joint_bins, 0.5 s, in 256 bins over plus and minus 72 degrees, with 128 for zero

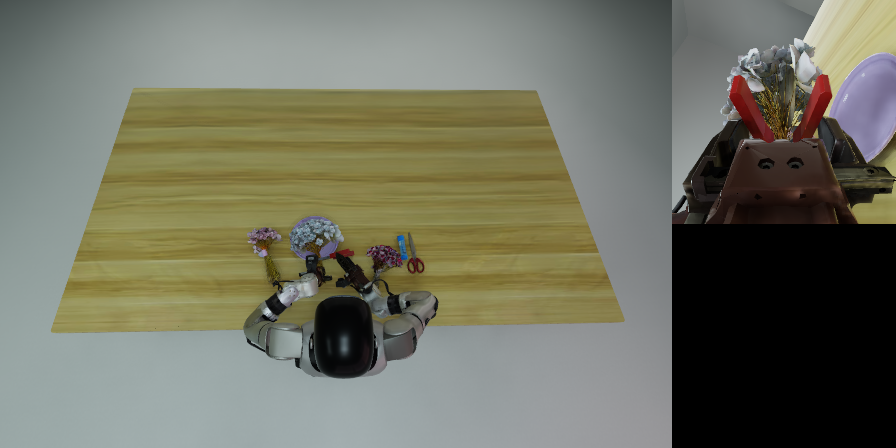R joints -40 -40 101 -12 -45 57 -25, 287 -5 158, 80 60 -3, 19 -30 -93, 54. L joints -16 37 -37 -29 -102 29 72, 251 65 116, 53 -18 -83, -8 96 -26, 12. Camera -35 16 1167, 40 0 -92, 0 -100 0

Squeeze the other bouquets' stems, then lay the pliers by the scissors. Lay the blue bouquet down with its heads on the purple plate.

128 128 128 128 128 128 127 43 128 128 128 128 128 128 129 0
